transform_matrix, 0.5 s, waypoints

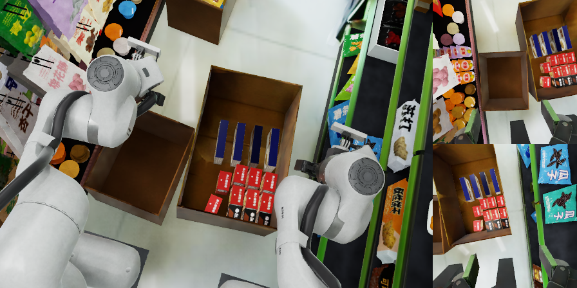R 377 -270 754, 27 1 -96, 0 -100 -1, 88. L 431 244 771, 31 1 -95, 1 -100 -1, 87. Camera 11 -3 1818, 32 1 -95, 28 -96 8
right matrix: 0.963 0.003 0.270 0.377 0.000 -1.000 0.010 -0.270 0.270 -0.009 -0.963 0.754; gripper: 0.088
left matrix: 0.950 0.011 0.312 0.431 0.008 -1.000 0.012 0.244 0.312 -0.009 -0.950 0.771; gripper: 0.087

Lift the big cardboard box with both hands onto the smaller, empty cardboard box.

right matrix: 0.998 0.031 0.059 0.413 0.031 -0.999 0.007 -0.274 0.059 -0.006 -0.998 0.611
left matrix: 0.997 0.034 0.073 0.540 0.034 -0.999 0.008 0.186 0.073 -0.006 -0.997 0.620
